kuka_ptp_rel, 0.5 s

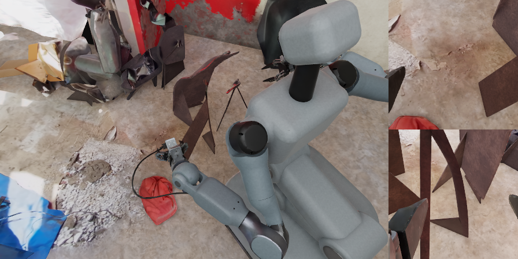R joints -125 41 78 129 34 -11 -48, 312 -246 447, 55 64 -54, 81 -57 14, 72. L joints 117 -76 -72 -135 -19 33 37, 293 343 372, 78 -18 -60, -22 -97 1, 101. Camera -229 570 1460, 41 -29 -86, -58 -81 0

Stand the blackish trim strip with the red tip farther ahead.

R: PTP_REL {A1 6.98, A2 -18.35, A3 -1.38, A4 -5.89, A5 3.49, A6 8.15, A7 -8.79}
R: GRIP(70.6)
